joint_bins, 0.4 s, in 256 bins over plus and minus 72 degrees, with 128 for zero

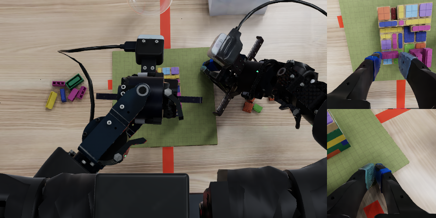R joints 29 28 -68 41 25 27 16, 317 -78 13, 41 67 -62, 85 -53 0, 0. L joints -8 -5 42 91 -6 38 74, 245 23 63, 32 -2 -95, -7 -100 0, 23. Camera -15 -2 849, 29 1 -96, -3 -100 -1

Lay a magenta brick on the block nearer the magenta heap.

128 128 128 127 128 128 128 0 129 130 126 127 130 126 128 33
